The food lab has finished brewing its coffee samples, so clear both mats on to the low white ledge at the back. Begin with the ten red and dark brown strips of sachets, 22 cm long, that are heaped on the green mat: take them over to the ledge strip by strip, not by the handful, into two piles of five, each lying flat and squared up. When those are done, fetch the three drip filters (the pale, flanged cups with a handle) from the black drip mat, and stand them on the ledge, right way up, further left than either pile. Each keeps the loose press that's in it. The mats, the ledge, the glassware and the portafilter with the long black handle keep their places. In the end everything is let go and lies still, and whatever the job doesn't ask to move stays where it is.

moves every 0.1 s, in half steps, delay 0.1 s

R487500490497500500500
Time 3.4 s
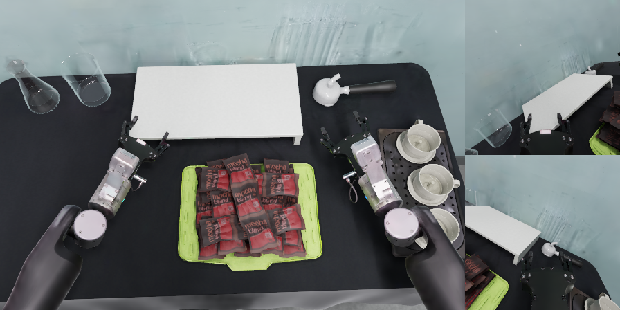C564 R558687359469510595589467532070e596662220 L451689359534512593586536464070e404659225

R474498481494502500500
R447496460486502503500
R426496444479504505500
R409492430472504506500
R398492422465506508500
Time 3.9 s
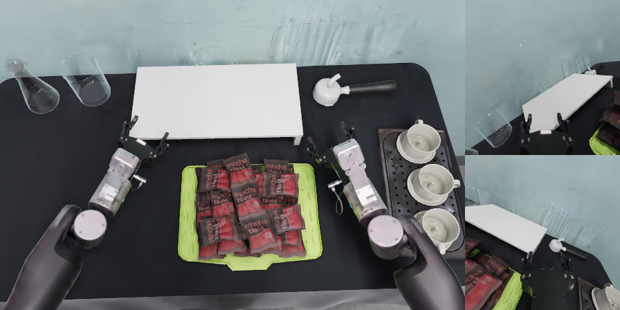C564 R546688349474525593591474532070e594664215 L451689359534512593586536464070e404659225

R392488422462508511500
R389486422461508512500
R391484424461506512500
R391482426464506512500
R399482435471506511500
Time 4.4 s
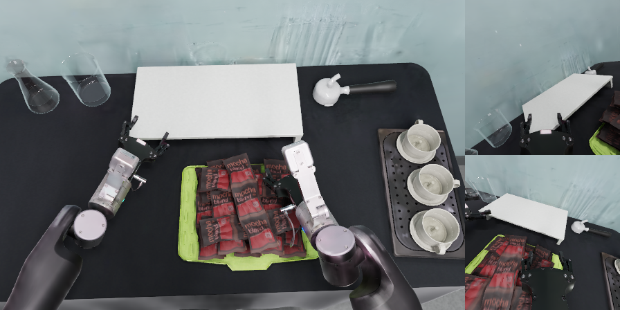C564 R521688329479557580595492530070e578670212 L451689359534512593586536464070e404659225

R404482439476504511500
R430488455485504507500
R448490470492502506500e463504501
R476496485e496500507
R493494499
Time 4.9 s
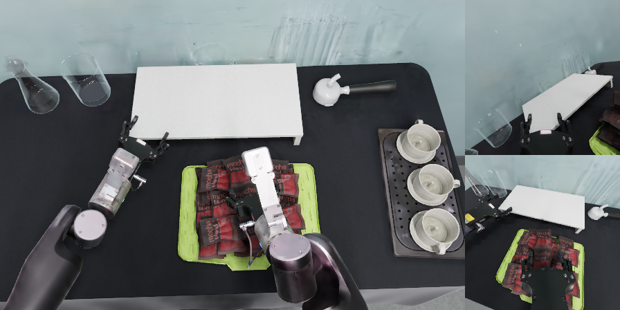C564 R506686318479566572596500528070e561674211 L451689359534512593586536464070e404659225

R501496501
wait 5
R499520499
R500542497500504500500
R503558494
R501556493e538496503
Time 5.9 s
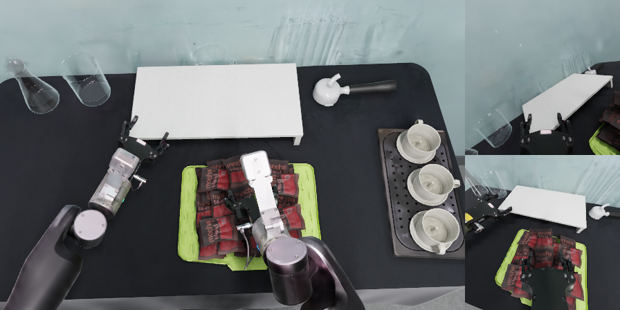C564 R506691319480565573596501526070e564674211 L451689359534512593586536464070e404659225

R501538496e538496512
R506520500
R501508501
R500506500
R500506500500500500460
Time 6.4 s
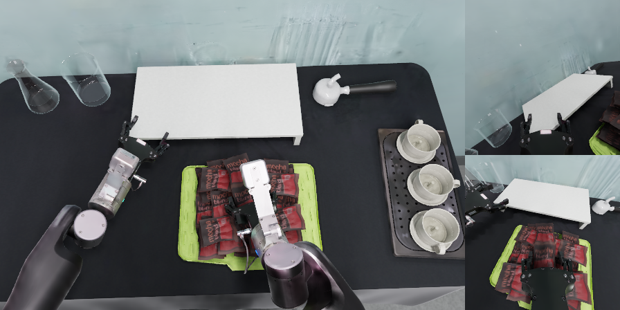C564 R506696318480566573596500526070e569673212 L451689359534512593586536464070e404659225

R500506500500500500460e517496511
R501506499499498499460e516496512
R503506500500498497460
R504490507499500499460
R507476513499500499460
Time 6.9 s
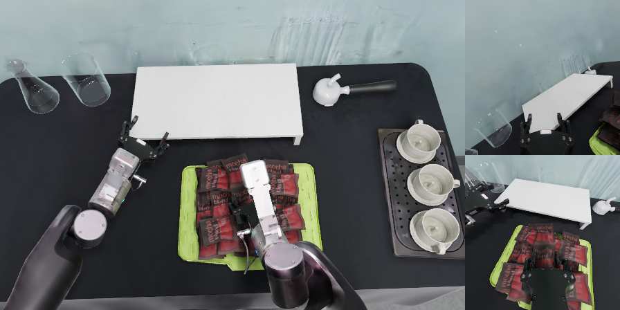C564 R506696318480566572596500527052e570672215 L451689359534512593586536464070e404659225

R520466555500504500460
R529462591501508501460
R544474622504512501460e505482596
R547488633504514501490e513472606
R559496641503518497490
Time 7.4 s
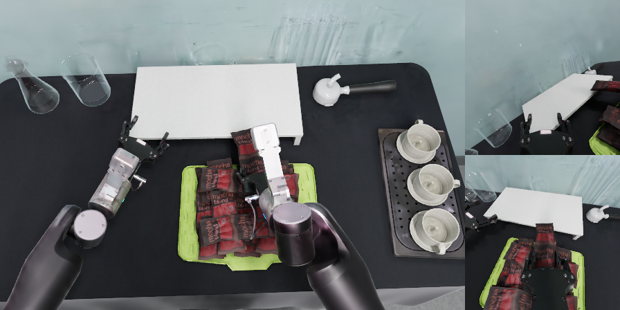C564 R514692339484566573598501520051e567670229 L451689359534512593586536464070e404659225

R552498640501520499490
R547498639501518499490
R547496639503518500490e488442602
R549494632503516500490e490434598
R546494623501512499490
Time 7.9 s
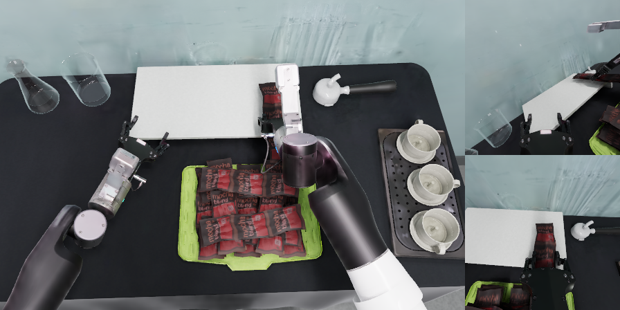C564 R526694373496566575600501505051e565659251 L451689359534512593586536464070e404659225

R533494593501508499490
R523490563
R509492531
R505492513
R499494504
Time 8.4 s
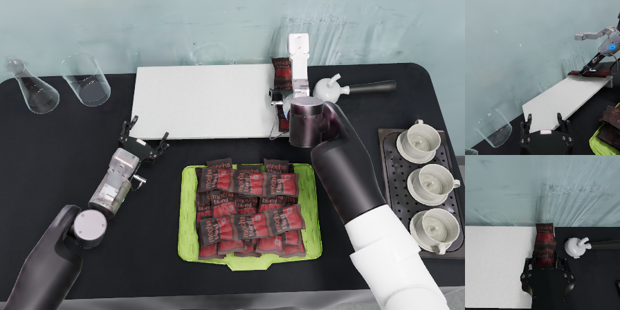C564 R531694386499566575600500501051e562650263 L451689359534512593586536464070e404659225

R500496503
R500496503
R500496503
R501496501
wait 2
R501510501
R503520500
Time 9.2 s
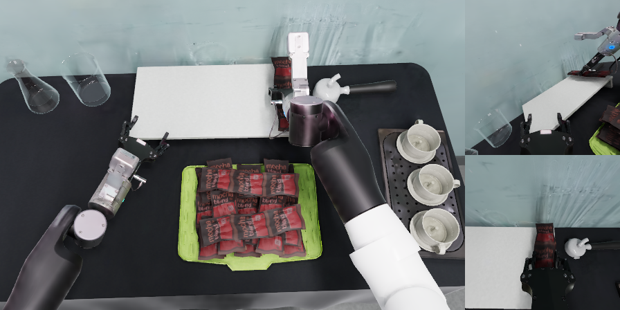C564 R531694387499565576600500501051e562649263 L451689359534512593586536464070e404659225

R504520498
R501514499
R501508499500500500519
R499506499500500500519
R499506499500500500516
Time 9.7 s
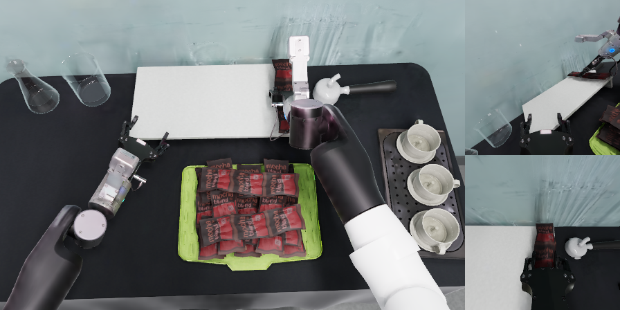C564 R532696387499565576600500501065e562649263 L451689359534512593586536464070e404659225

R500506497e507496504
R497492492e511498500
R500474489
R478466460499484501500
R467470430499468501500
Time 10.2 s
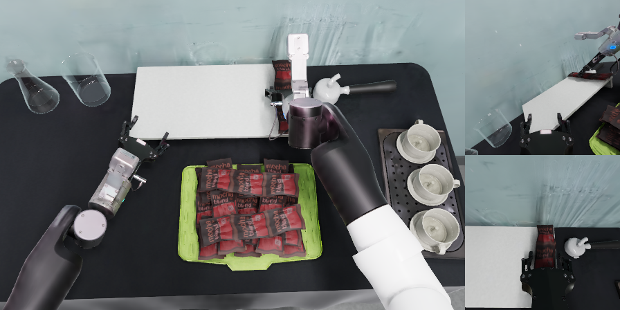C564 R529692384495566575600500506069e568649262 L451689359534512593586536464070e404659225

R470484424500450500500
R471498426500434500500
R486504434500432497500
R491502442500434494500
R490500446501432496500
